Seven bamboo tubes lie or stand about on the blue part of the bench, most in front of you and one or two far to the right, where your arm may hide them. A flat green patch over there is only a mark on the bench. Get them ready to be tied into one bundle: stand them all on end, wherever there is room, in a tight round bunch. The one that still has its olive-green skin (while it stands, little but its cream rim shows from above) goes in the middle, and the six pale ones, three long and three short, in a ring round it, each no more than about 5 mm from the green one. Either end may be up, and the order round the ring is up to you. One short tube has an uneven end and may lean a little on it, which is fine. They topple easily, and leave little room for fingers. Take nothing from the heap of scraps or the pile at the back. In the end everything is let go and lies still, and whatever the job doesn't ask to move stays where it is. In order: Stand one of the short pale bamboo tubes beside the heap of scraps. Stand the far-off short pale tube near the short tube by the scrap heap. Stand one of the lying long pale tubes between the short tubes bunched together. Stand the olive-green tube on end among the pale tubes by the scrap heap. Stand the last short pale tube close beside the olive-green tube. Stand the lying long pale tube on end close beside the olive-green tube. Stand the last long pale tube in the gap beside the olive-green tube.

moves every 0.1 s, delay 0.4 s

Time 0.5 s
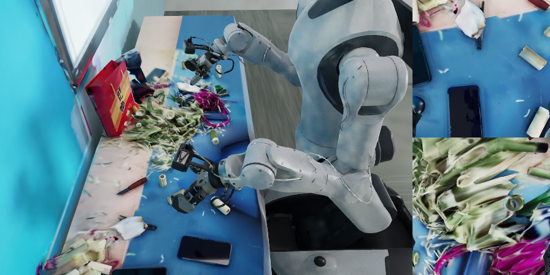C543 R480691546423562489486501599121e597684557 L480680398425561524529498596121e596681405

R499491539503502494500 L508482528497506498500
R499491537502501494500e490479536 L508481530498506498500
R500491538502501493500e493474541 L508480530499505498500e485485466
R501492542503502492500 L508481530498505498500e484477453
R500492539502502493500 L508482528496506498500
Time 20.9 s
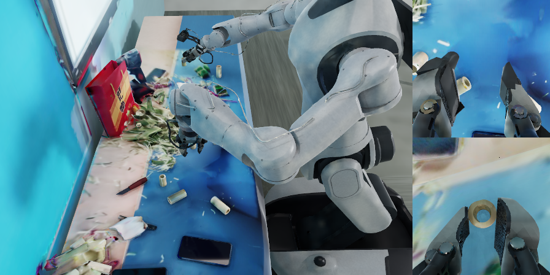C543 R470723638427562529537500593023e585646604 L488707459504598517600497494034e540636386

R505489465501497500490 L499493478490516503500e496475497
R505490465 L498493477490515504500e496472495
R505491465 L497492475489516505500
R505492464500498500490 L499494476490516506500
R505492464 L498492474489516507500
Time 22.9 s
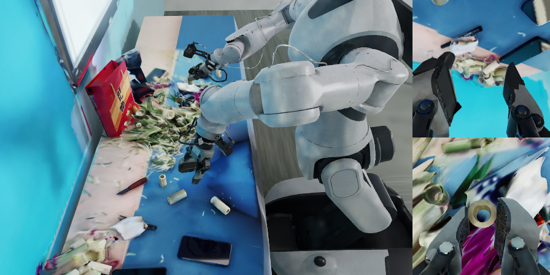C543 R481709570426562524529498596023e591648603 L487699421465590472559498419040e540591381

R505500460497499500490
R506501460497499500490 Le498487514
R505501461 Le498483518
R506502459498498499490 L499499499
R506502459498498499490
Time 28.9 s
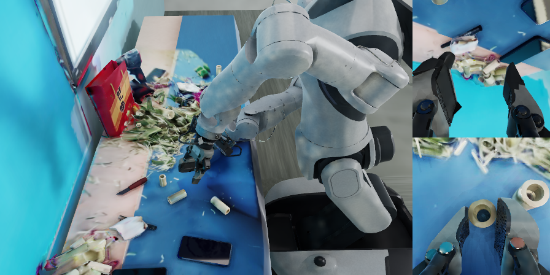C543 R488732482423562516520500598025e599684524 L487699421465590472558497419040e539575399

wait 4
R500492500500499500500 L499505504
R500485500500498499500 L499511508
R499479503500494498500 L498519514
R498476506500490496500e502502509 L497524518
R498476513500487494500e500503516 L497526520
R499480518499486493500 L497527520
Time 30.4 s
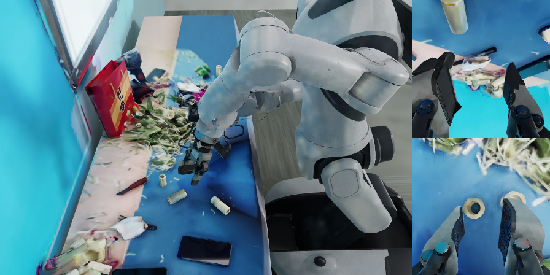C543 R490722485430572498497500600032e598686532 L485712430465590472558497419040e532585407

R497492512502494497500 L497511506
R497493510502495498500 L497509506
R498494507501495498500 L498507505
R498496506500497499500 L499504503
R498496506500497499500 L498504503
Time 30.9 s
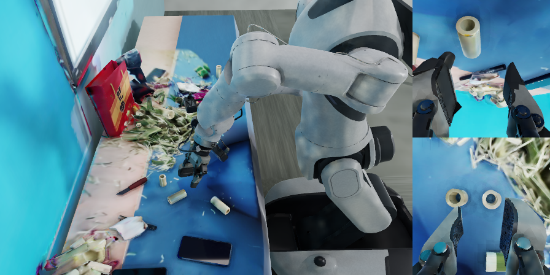C543 R491717492438578487478499598035e593686540 L484721435466590472558497419040e528594411

R499496506501496498500 L497505503
R498494508502496498500 L498505503
R498495506501497499500 L498504502
R498497503 L499502502
hold
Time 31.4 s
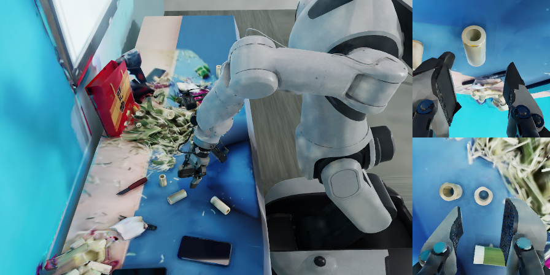C543 R491715495443580483470499595035e590686543 L484723436466590472558497419040e528597413

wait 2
R500497505501496498500 L496508500
R500494509502492496500 L492516499
R497489516503488495500 L491523495
R497487519504485494500 L490526493
R496487523505485494505e452467576 L493522493
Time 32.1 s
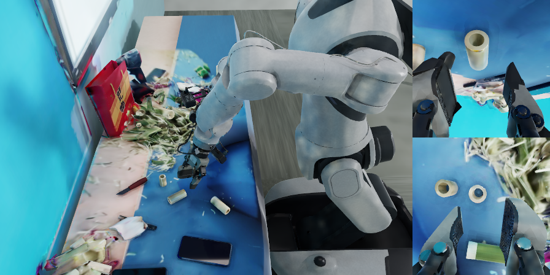C543 R491714496446582480465499594035e585684548 L483725437465590473558498419040e527600414

R495489530509484495505 L495516495
R494488532510484495505 L497508497
R496487527508484495500e466454545 L499503498
R495488528509484495500 L500500499500501500492
R495488528509484496500 L500500499500501500492
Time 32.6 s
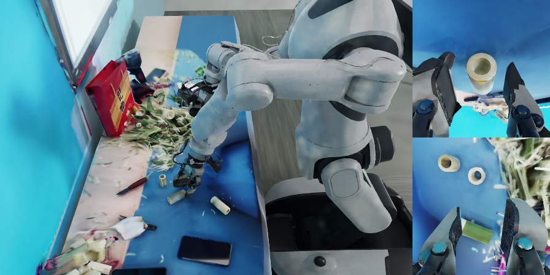C543 R493708503463588472441500581039e571675565 L479735435465590473558498419040e526607415

R495489525508485496500 L500500499500500500484
R496491522507488497500e483462518 L499500499500500500484
R496493518506491498500 L499500499500500500484
R496494515505492499500 L500500499499500500485
R498496511504493498500e492480506 L500500498499500500492
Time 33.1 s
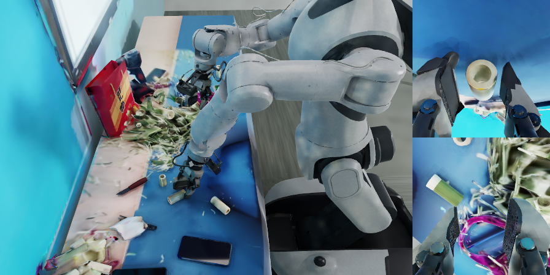C543 R494702515480595474419499558042e557656583 L479736435465590473558498418030e526609416

R499498510504495498500e493480506 L500500499500500500492e500502496
R498497510504495499500 L500500498500499500492
R498498508503495499500
R499499507502495499500
R499500508503495499500e496483505
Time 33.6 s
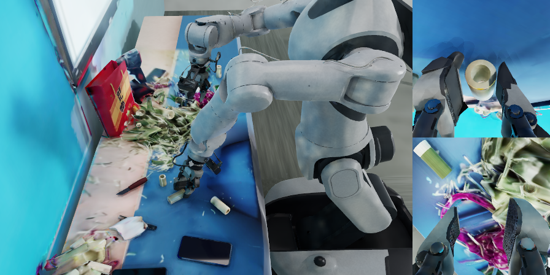C543 R493700522487597480411498546042e552645587 L479736435465590473557497418027e526609416

R499501506502498500500e497486504
R498500504
hold
hold
hold
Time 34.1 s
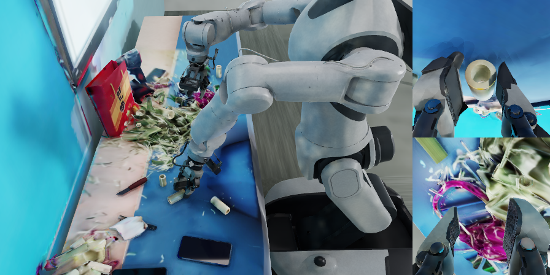C543 R493699525490598483407497538042e550640589 L479736435465590472558497419027e526609415

hold
L499494501501499499490
L499488503502498497490
L499482508505494494490
L499480513508491491490
L496481517510489490490
L494483519511489490490
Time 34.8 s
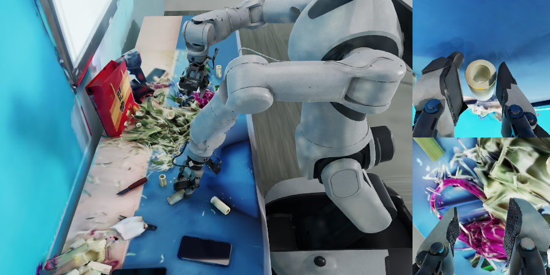C543 R493699525490598483408497538042e550639589 L479734435468591473559497420027e527608414

L495485520512489490490
L495486520512488490490
L496487520512488490490
L497488521513488491490e500499506
L497489521513488491490e500499506
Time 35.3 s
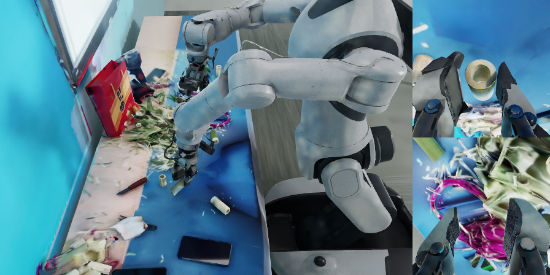C543 R493699525490598483408497538042e550639589 L480726444491599486573497431027e527604412

L496489519512489492490
L497490521513488493490
L499491522514488493490
L498491522515488493490
L498491522515488493490e500504498
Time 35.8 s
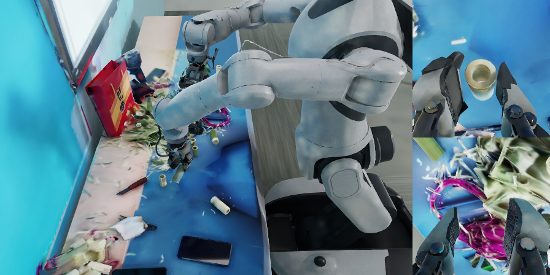C543 R493699525490598483408497538042e550639589 L479721454507600506584497447027e527605412

L499492522515489494490e500503498
L498494520514489496490
L499494521515488496490
L501494522516488496490
L502496524516489497490
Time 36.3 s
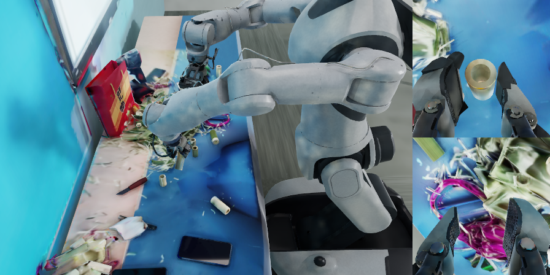C543 R493699525490598483408497538042e550639589 L478715466515592535594497465027e527609410

L503497524516489497490
L504499524516489497490
L504501523516489498490
L505505521516489499490
L506507518514491499490
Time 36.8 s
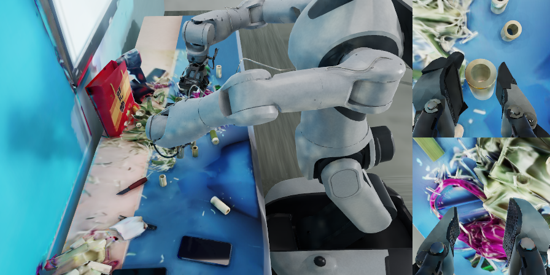C543 R493699525490598483408497538042e550639589 L477711479508576564599499488027e528614404

L507508512510494499490
L505507509508494500490
L504507507508495500490
L505507505507496500490
L503507504505496500490
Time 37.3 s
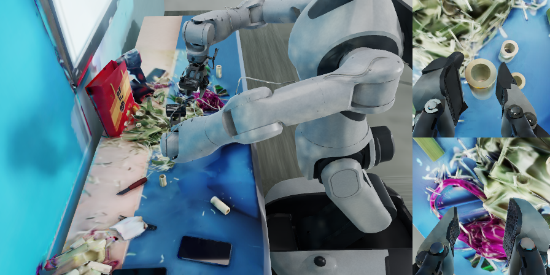C543 R493699525490598483408497538042e550639589 L477712488497559581600499504027e530621400

L503506504505497500490
L503505504505497501490
L502507502505497501490
L503504502504498500490
L502503501
